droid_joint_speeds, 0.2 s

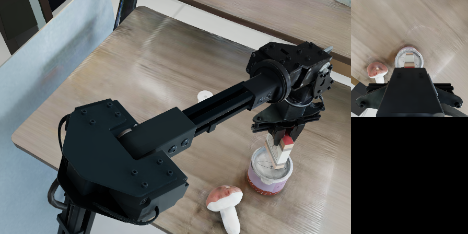R joints -22 23 -11 0 77 -64, 360 -148 131, 0 0 -100, 66 -75 0, 9. Camera 2 -165 625, 51 28 -81, 48 -88 0

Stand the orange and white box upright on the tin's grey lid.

[-0.02, 0.03, 0.09, 0.00, -0.11, -0.01, 0.97]
